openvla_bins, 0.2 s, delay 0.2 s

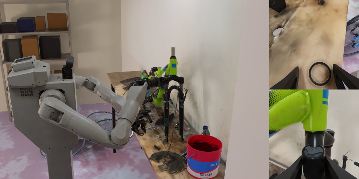R 221 -64 2073, 86 -15 49, 51 8 -86, 35. L 55 322 2190, 45 77 -46, -85 19 -50, 55. Base. Camera 1067, 0 -94 -34

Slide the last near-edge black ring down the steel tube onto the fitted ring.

128 128 128 128 128 128 78 132 126 130 128 127 125 34 128 128 128
